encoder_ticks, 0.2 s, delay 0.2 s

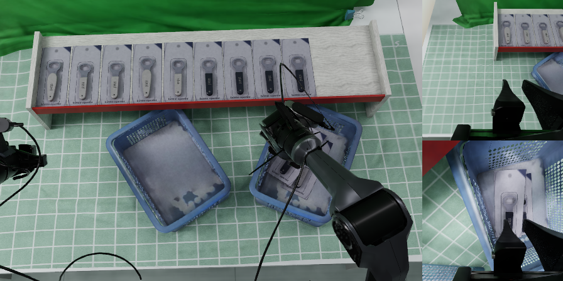R joints 27 115 -79 -15 65 71, 349 -185 54, 3 -25 -97, -61 -77 19, 33. L joints 26 75 -57 -22 46 36, 321 387 198, 55 -1 -83, 0 -100 1, 33. Camera 28 11 1024, 35 -1 -94, -2 -100 0
2353,3360,1149,1874,2784,2852,33,2344,2899,1402,1799,2574,2457,33

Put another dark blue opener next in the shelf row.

2357,3368,1148,1874,2787,2855,33,2344,2899,1402,1799,2574,2457,34
